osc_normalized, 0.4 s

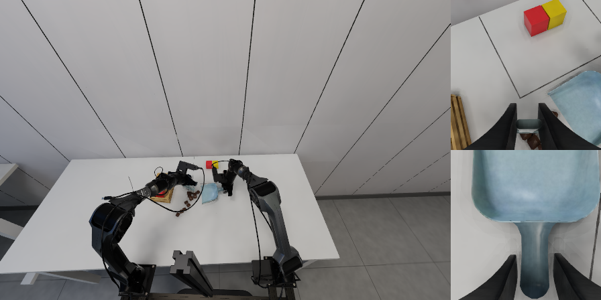R 411 -77 33, -4 26 -96, 99 14 0, 33. L 429 120 145, 58 -24 -78, -42 -90 -4, 19. Camera -119 -59 967, 67 -3 -74, -4 -100 0

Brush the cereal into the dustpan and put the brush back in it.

[0.000, 0.000, 0.000, 0.000, 0.000, 0.000, 1.00, -0.024, 0.007, 0.001, 0.013, 0.023, -0.241, 1.00]
